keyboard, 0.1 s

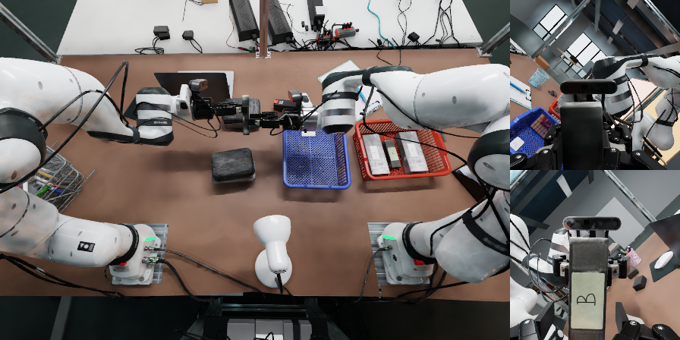R -31 665 415, -100 0 1, 1 71 71, 70. L -48 641 444, 100 0 -1, -1 -71 -70, 42. Camera 933, -2 95 32, 100 2 0

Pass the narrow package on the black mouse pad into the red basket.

L> x40
